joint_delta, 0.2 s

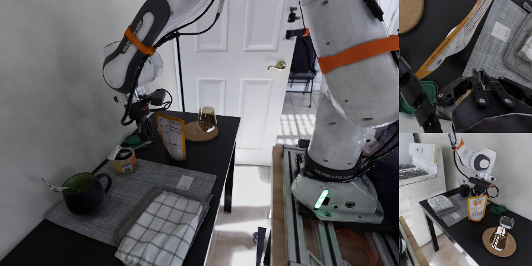R joints 1 27 -4 -111 5 125 -29, 558 -21 100, -22 6 -97, -35 93 14, 14. Camera 183 508 534, 28 -80 -54, -95 -31 -4

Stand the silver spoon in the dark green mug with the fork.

R514533489575470413536486
